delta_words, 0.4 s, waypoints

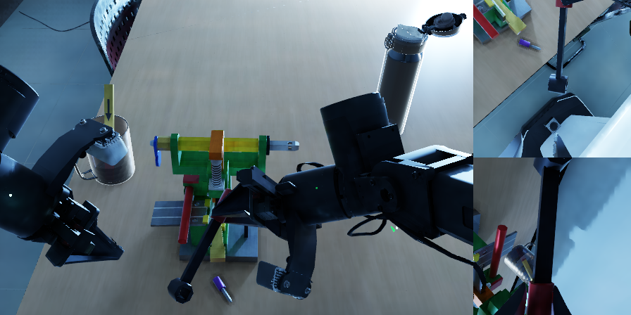R -12 428 395, -85 49 22, -53 -79 -31, 17. L -135 404 326, 57 80 18, 64 -30 -70, 22. Camera 600, 0 65 76, 100 0 0

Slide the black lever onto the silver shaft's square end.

R left 40 up 18 near 17 tipaway 9 ccw 7 tipleft 1 close 17 L right 0 close 1
